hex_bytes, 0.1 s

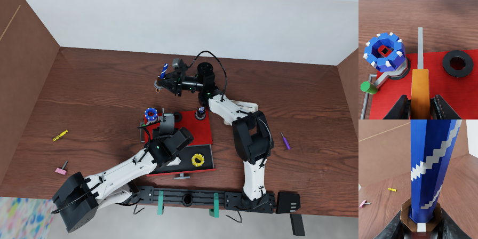R -62 688 456, -99 5 15, 16 30 94, 28. L -52 775 287, -12 62 77, 99 10 8, 14. Camera 931, 1 92 38, 100 -1 0

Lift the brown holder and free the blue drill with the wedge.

7C97EC7E47657E67F2FFF76181982379C8797B0FFF
